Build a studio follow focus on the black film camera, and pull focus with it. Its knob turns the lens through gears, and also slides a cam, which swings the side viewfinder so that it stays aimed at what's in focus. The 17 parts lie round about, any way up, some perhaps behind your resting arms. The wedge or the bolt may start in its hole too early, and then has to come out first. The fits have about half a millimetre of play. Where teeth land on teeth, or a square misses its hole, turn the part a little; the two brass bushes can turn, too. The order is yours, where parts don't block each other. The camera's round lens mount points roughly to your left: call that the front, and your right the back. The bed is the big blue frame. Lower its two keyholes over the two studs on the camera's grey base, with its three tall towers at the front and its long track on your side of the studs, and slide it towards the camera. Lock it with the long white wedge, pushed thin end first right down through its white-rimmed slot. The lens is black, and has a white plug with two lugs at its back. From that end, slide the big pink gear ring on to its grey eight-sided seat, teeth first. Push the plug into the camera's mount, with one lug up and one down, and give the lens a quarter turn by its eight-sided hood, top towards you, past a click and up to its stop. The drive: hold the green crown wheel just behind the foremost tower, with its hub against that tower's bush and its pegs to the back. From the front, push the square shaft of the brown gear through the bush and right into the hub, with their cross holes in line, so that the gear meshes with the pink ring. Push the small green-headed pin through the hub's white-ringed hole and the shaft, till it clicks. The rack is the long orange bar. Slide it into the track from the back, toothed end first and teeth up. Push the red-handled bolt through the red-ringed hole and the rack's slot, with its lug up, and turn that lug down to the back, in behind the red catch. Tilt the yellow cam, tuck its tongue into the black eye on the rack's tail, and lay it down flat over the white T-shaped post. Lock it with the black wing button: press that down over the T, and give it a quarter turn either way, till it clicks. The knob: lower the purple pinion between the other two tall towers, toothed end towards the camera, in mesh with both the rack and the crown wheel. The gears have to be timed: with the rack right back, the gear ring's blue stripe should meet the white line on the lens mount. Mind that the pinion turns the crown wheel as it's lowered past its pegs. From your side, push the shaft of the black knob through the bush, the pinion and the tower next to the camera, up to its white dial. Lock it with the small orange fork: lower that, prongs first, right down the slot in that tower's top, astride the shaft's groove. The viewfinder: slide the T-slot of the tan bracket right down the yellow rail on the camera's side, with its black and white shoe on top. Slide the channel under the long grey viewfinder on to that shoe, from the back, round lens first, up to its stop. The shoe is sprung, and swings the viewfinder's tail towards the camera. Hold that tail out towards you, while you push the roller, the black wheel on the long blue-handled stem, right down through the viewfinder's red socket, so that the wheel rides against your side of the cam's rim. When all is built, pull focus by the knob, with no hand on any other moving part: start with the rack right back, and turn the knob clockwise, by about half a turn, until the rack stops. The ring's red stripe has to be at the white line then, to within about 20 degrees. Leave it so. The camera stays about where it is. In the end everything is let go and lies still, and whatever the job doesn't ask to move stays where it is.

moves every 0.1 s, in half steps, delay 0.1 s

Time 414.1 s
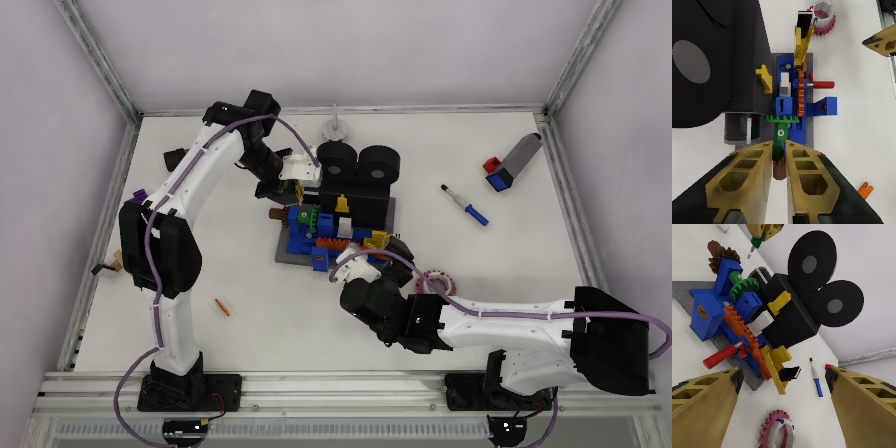C561 R517706349494541591563431535079 L480706381550586496490501401012

R423498500529506479500 L502528511505504504490
R447494503523508485500 L501526509
R447492503525508484500 L496534498496502505490
R439490502529510481500 L492540488492500505490
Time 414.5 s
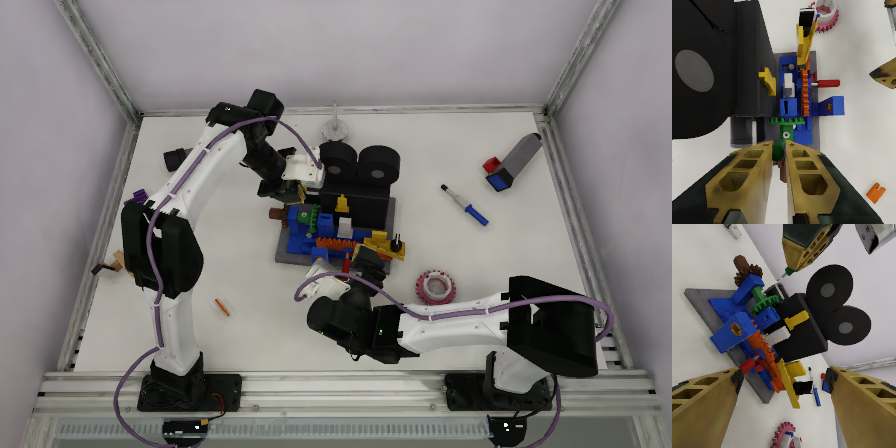C561 R506709347496533594555422530079 L481707383550586498487505401012

R433496500527508480500 L490544485490500507490
R434502498526508478500 L491536487492500505490
R444500498525508479500 L495524492493500504490
R447498499521508481500 L494520494495500503490
